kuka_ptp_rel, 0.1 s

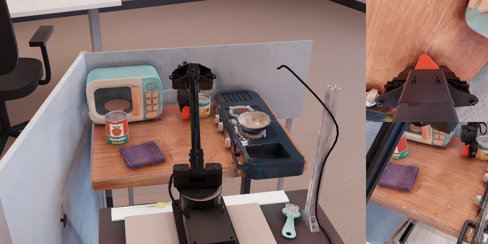R joints -7 55 -40 0 67 -127, 481 -58 21, 12 -1 -99, 87 49 9, 39. Camera -747 144 696, 86 -13 -50, -15 -99 0

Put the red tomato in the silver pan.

PTP_REL {A1 0.10, A2 -0.37, A3 -0.03, A4 -0.03, A5 0.27, A6 0.10}
GRIP(25.1)
